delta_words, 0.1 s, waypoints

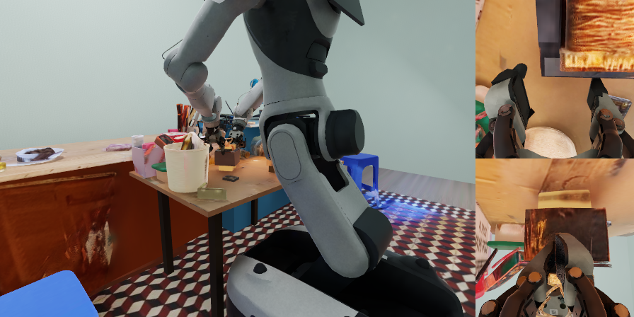R -36 263 1307, -27 80 -54, 89 0 -45, 0. L -105 251 1189, 8 94 33, 96 1 -28, 60. Camera 352, 0 23 97, 100 0 0

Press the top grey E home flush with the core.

R left 1 down 2 near 6 tipnear 1 L right 1 down 1 away 2 tipaway 0 open 1
